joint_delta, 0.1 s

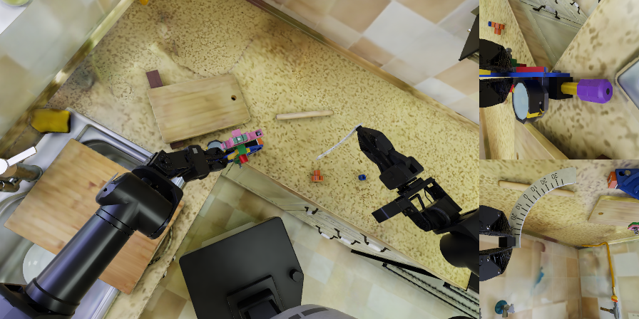R joints 72 -51 -41 -140 29 12 -1, 397 -390 214, 95 11 -29, 29 -1 96, 14. L joints -74 37 -90 -88 -133 -25 37, 479 -27 84, 2 -70 -71, 100 2 0, 6. Camera 363 79 799, 13 -20 -97, -36 -92 14

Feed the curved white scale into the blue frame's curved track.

R498482538469549558494486 L501497500502499501499494
